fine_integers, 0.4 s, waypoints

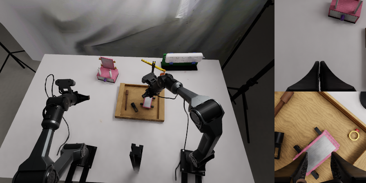R 356 -62 111, 21 27 -94, 62 -78 -8, 33. L 255 324 227, 62 6 -78, 10 -100 -1, 0. Camera -119 -6 930, 51 2 -86, 5 -100 0
35577,-6225,11079,-27642,-9378,-4351,3261,25509,32441,22714,-29251,-1375,-10303,0

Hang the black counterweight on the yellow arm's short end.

26874,1458,6996,-29388,-7897,-3729,3236,25517,32447,22707,-29247,-1389,-10297,0
